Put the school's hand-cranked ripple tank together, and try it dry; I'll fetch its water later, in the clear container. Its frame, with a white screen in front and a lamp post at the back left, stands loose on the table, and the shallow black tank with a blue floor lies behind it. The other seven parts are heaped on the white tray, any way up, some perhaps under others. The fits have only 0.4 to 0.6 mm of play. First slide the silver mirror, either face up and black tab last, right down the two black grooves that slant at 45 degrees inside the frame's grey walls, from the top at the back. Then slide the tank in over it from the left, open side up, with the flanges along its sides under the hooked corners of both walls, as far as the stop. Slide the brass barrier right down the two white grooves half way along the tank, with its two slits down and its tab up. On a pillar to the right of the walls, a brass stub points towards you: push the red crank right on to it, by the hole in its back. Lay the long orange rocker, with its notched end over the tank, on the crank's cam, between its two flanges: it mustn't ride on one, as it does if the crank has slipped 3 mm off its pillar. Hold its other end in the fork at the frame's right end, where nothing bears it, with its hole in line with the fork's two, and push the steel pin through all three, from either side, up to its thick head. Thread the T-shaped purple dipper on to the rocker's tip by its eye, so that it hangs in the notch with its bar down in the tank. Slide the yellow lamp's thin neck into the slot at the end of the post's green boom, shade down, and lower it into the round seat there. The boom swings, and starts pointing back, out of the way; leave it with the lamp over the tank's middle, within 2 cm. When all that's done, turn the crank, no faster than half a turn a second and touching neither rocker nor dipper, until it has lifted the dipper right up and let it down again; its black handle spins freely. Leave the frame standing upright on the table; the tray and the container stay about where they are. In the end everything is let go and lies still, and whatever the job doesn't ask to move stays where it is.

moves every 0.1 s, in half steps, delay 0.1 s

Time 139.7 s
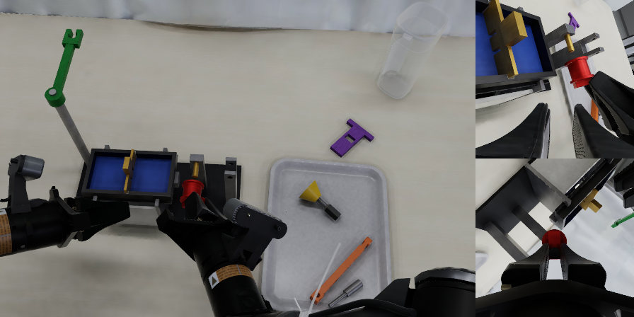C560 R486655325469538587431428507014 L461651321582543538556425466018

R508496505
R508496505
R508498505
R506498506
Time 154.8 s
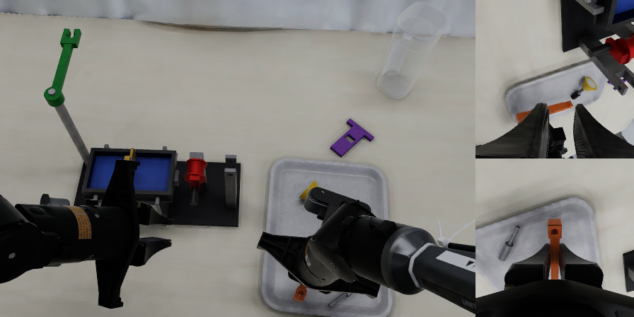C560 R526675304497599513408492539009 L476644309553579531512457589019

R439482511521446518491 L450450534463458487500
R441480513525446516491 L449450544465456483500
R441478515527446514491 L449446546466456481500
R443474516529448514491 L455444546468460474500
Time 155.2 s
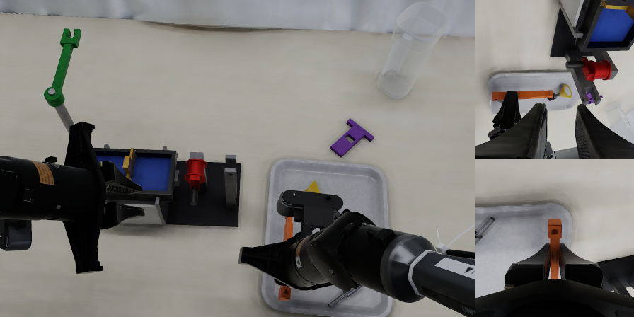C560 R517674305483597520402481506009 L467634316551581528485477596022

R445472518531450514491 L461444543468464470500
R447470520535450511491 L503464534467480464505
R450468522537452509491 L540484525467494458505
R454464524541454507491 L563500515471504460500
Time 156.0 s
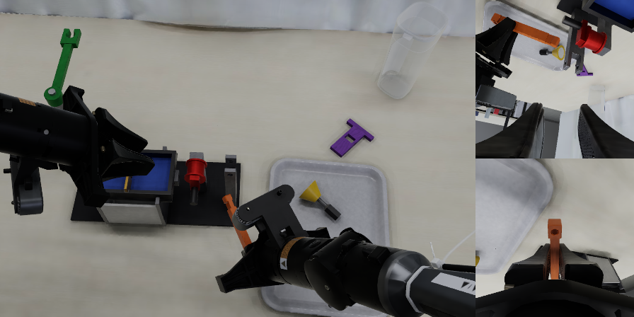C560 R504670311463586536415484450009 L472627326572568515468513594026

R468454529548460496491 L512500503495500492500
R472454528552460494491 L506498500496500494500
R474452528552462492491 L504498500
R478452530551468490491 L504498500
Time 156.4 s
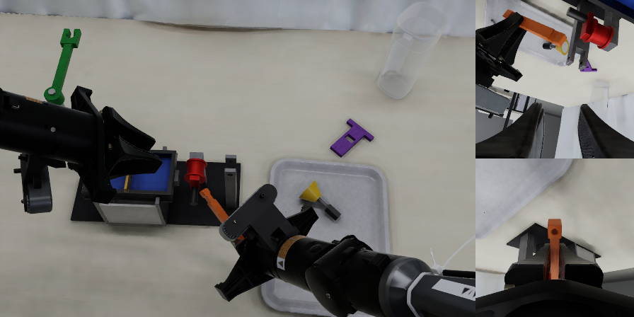C560 R501666315457578546429501430009 L473628327574565514468516594026

R480452532553470488491 L504498500
R481450534553472486491
R481448536553474486491
R479446536553476484491
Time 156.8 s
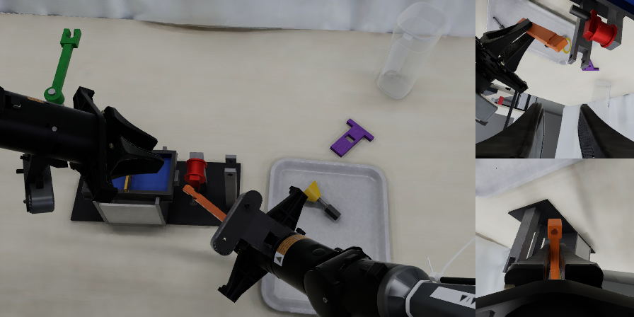C560 R498661319454568556443526422009 L474628327575565513469518593026

R479446536553476484491
R479446534555478482491
R479448534553478482491
R480446532553480480491
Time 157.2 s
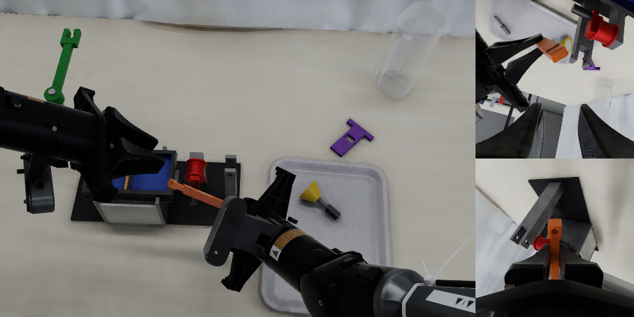C560 R496654324451557567458552425009 L474628327575564513469518593026

R480446530553482480491
R480442530554484478491
R482440529554486478491
R484438527554490478491
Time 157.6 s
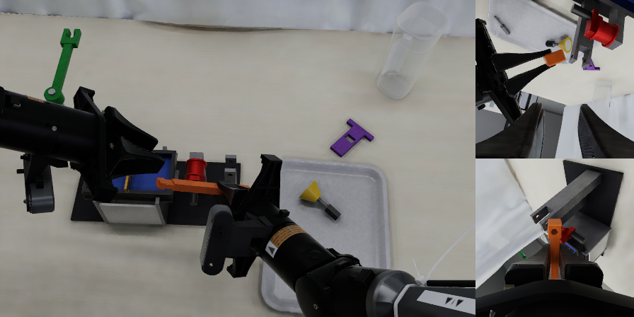C560 R494649328450546573473573437009 L474628327575564513469518593026

R484436525554490478491
R486434525554492476491
R486434523554494476491
R487438519549496480491
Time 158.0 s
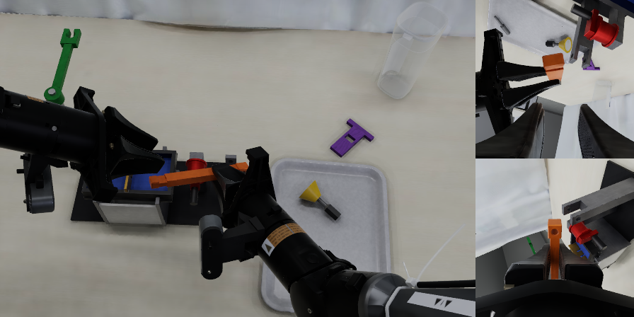C560 R493641331450531581493591460009 L474627327575564513469518593026

R489444517541498483491
R489452513531500490491
R491458511525500492491
R491466509516502499491
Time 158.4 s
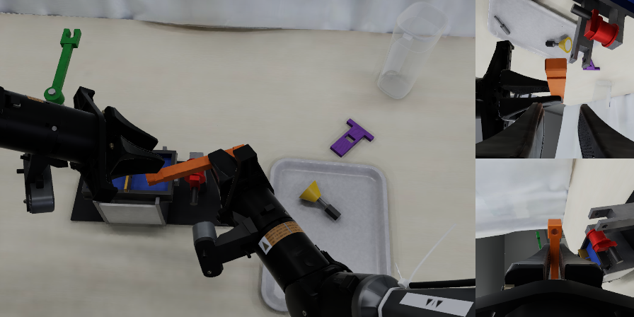C560 R492636332451521585505598479009 L474627327575564513469518593026

R493472509510502503491
R490474507508502505491
R490476507506500506491
R490476505506500506491
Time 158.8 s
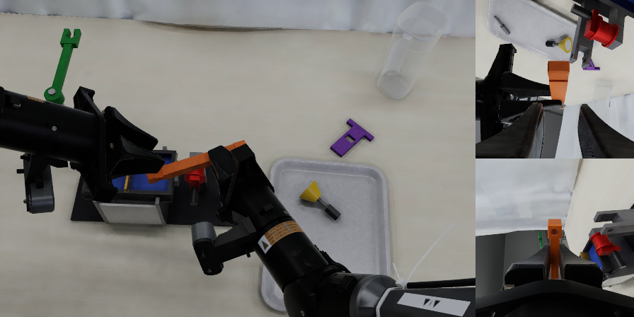C560 R492635333452519586507598482009 L474627327575564513469518593026

R490476505506500506491
R492480503504500506491
R496486502
R498494502
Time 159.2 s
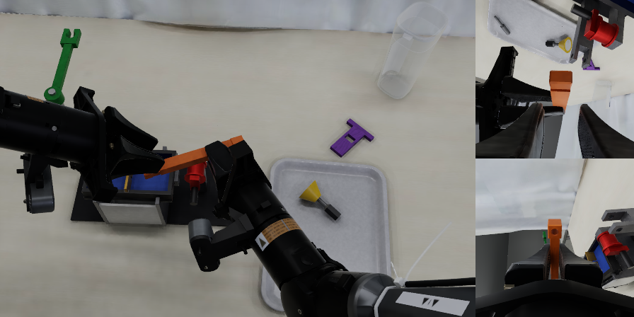C560 R491633333451516586505599484009 L474627327575564513469518593026

R500496500
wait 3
L510510501502498502500
L522520502
L531528506
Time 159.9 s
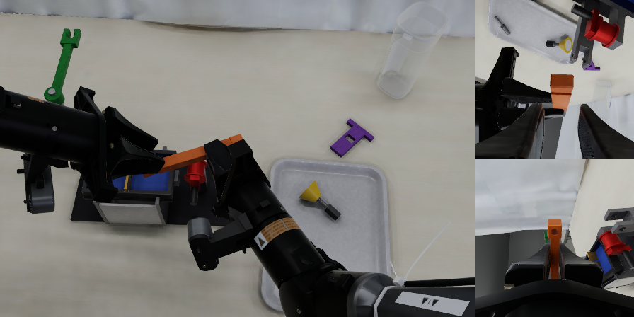C560 R491632334451516586505599484009 L475628327575564512469518593026

L535536509
L527532506
L518524505
L512516501
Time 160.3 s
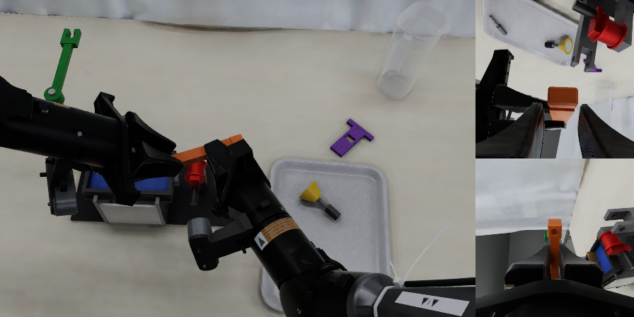C560 R491632334452516586505599484009 L479631328575564513469518593026

L510514501
L506512500
L504510500
L502508498
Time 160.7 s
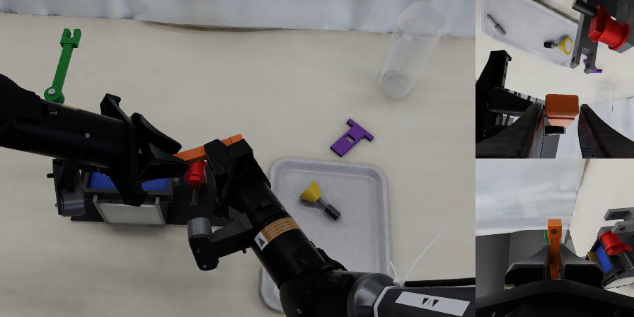C560 R491632334452516586504599484009 L481633328575564513469518593026

L502508498
L502508498
L500508498
L500506498500498502481
L500504498500498502481
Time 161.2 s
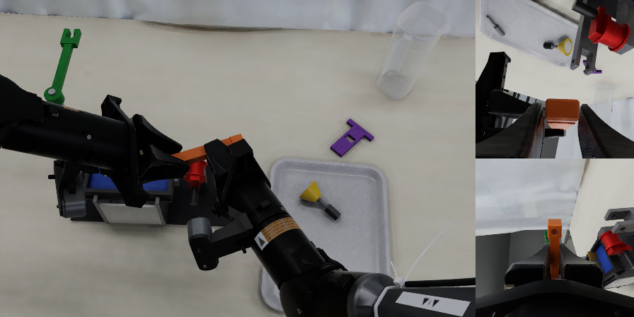C560 R491632334451516586504599484009 L481633328575565513469517593026

L500502500500498500490
L500502500500500500492
L500502500500500500492
L500500498500500500492
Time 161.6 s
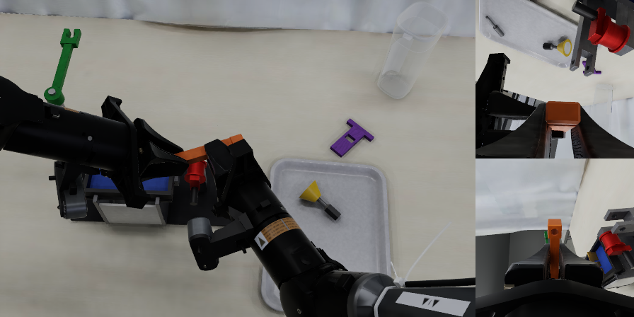C560 R491632334452516586505599484009 L481634328575565514468517593016

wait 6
R500500500500500500514
R500500500500500500511
R500500500500500500508
L500496502
L500496504
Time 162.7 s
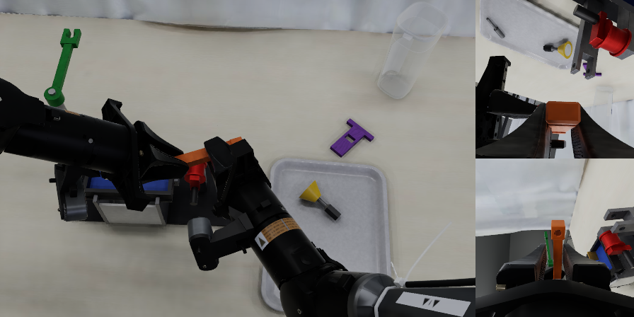C560 R491632334452516586504599484020 L481634327575565514468518593016

L500496504
L500496502
L500496504
L500496504
L500496504
L500498504
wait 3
R507498487
R514496475
R527494456
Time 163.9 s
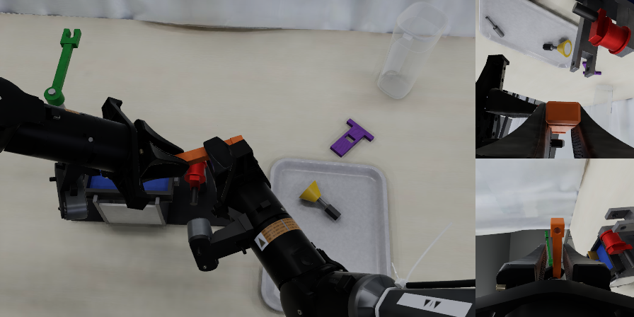C560 R491632333451515586504599485020 L481634328575565514468517593016

R538496443
R535520461487498491500 L497512510508510503490
R531546484475494484500 L494522523516518505490
R537580491456488471500 L489536537529534508490
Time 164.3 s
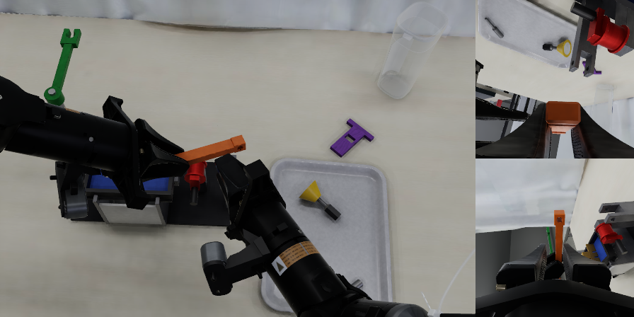C560 R495630326451517585505598483020 L481635329575565514470514594016

R549606484441482460500 L485548545535544507490
R568614467434482453500 L485554545539550507490
R583612454434482451500 L483556541539552505490
R600596442436486451500 L490542523526538502490
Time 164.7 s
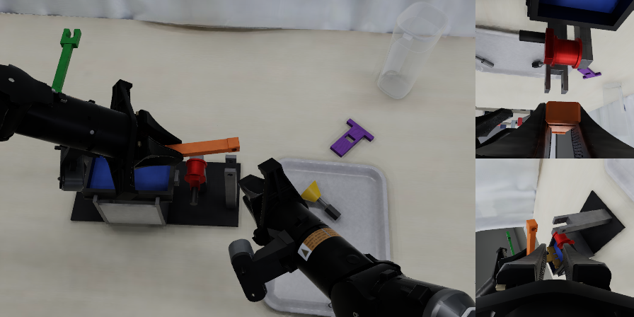C560 R504645324452550572525587457020 L478643337574567510491495599016

R611584435438490451500 L497530508514522499490
R619576431438496453500 L502516496504510498490
R621572429438498453500 L504510494
R613574433436498451504 L501506492
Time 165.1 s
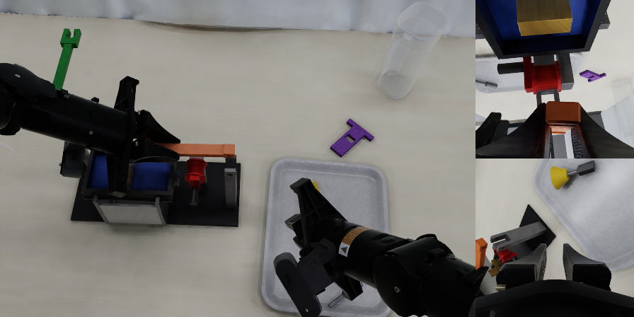C560 R521658315466581548546559433020 L477648341574566508503485599016

R606578440434498451500 L501506490
R590570449440500456500 L501506490
R579560454445502462500 L501506490
R561542463458502471500 L501506490
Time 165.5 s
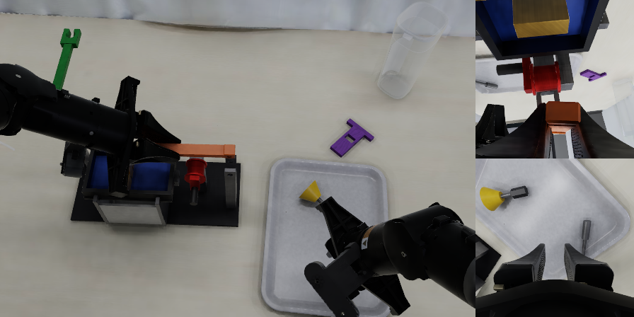C560 R536668307487597520557524421023 L477648341574566508503484599016

R550530468466502479500 L501504490
R534520475477502486500 L501502490
R521514480483502491500 L502502494
R513510485490500495500
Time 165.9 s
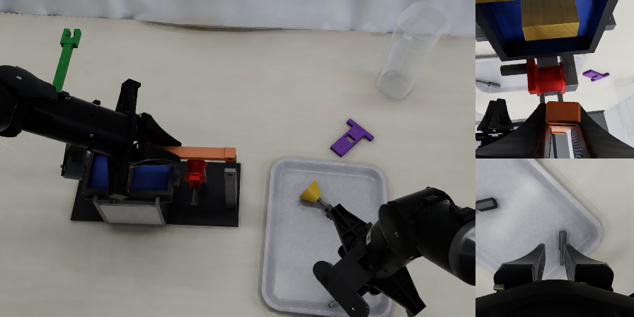C560 R542672305496600507558508419023 L477648340575566507504485599016

R511508487490502495500
R511508487492502495500
R511508487492502495500
R509506489494500496500
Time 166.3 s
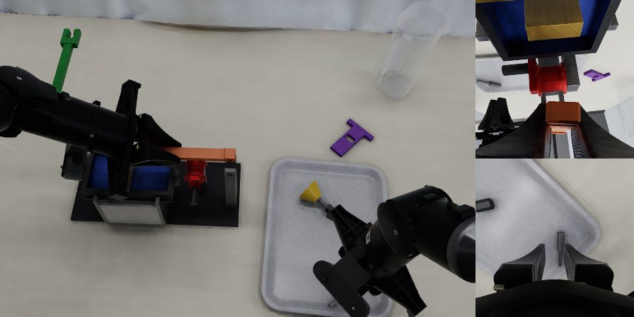C560 R542673304497600506558506419023 L477648340575566507504486599016

R507504491
R504502494
R502502496
hold
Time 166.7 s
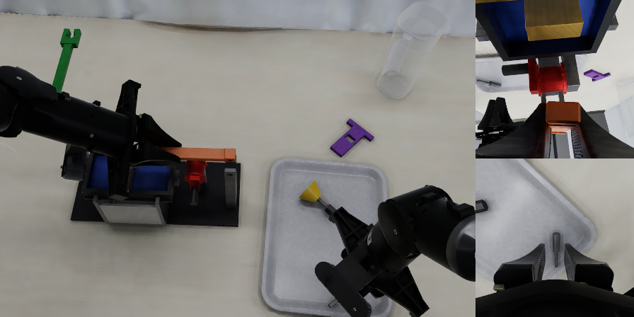C560 R543673303498600504557504418023 L477648340575566507504486599016

hold
L500502498
L502506498502502500490
L502508498
L502508500
L500508500
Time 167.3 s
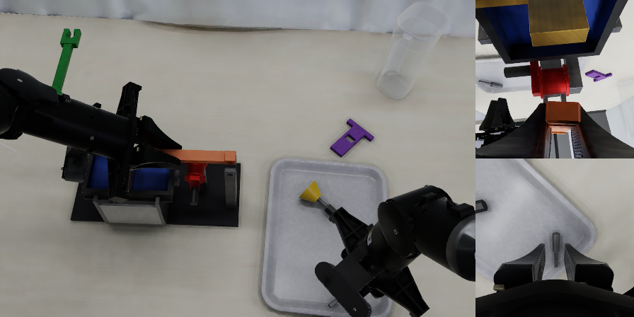C560 R543673303499600504557504418023 L477649339575566506505486599016

L500510502
L500510504
L500510504
L498508502
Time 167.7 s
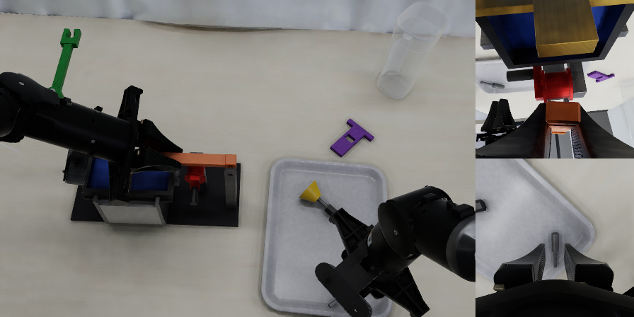C560 R543673303499600503558504418023 L478650338576565505505486599016

L498504502
L498504500
L498504498
L498504496
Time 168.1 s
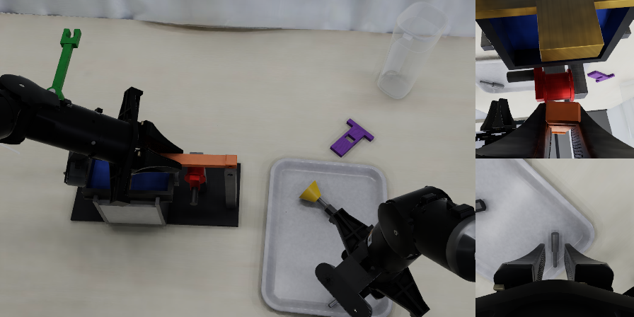C560 R543673303499600503558504418023 L478651338576565505505486599016

L498504494
L496506496494502504490
L494508498484502505490
L496508498482502505490
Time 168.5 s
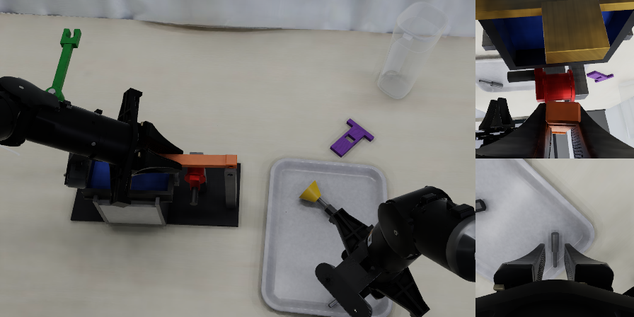C560 R543673303499600503558504418023 L478651338576565505504488599016

L496508498482502503490
L496510498484502505490
L498506500486504503490
L498504502490504503490
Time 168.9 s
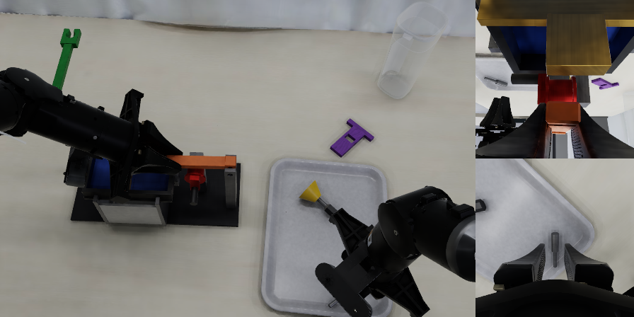C560 R543673303499600503558504418023 L477652338575566499504497600016

L500504504
L500504504
hold
hold
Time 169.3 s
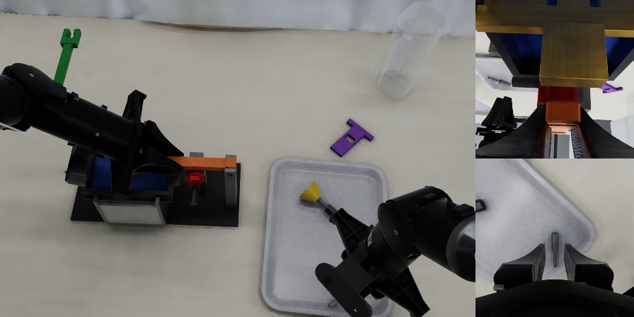C560 R543673303499600503558504418023 L478653339575566496505501600016

L498496502
L498496502
hold
hold
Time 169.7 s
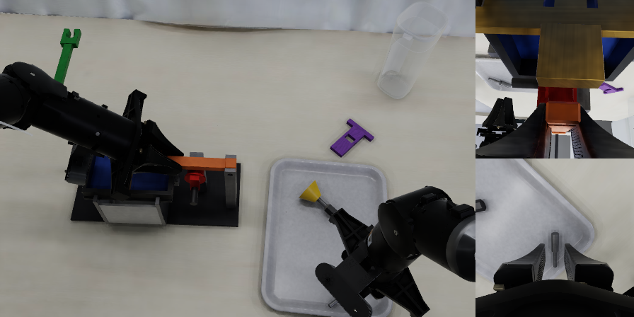C560 R543673303499600503558504418023 L477653339574567495506501600016

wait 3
L500502500
L500506500
L500508502
L500510502
L500510500
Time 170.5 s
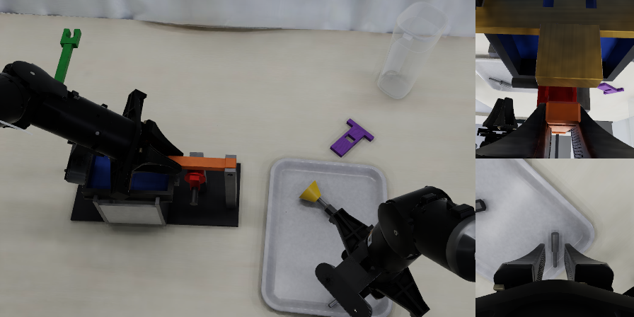C560 R543673303499600503558504418023 L477654339574567495506501600016

L500508502
L500506502
L500506500
L500504500
L500504500
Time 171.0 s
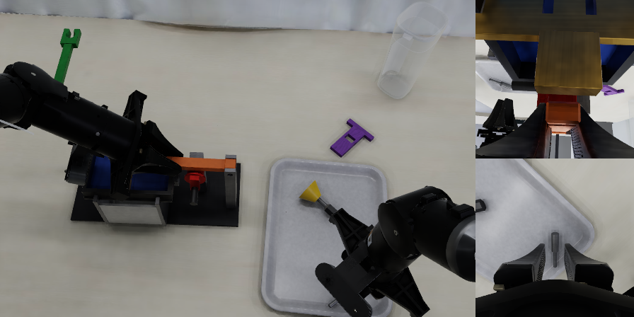C560 R543673303499600503558504418023 L477654339574567495506501600016

L500504500
L500504500
L500504500
hold
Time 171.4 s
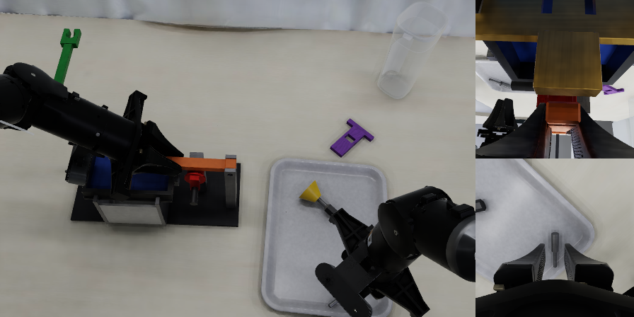C560 R543673303499600503558504418023 L477654339574567495506501600016

hold
hold
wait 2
R498514500
R498530500
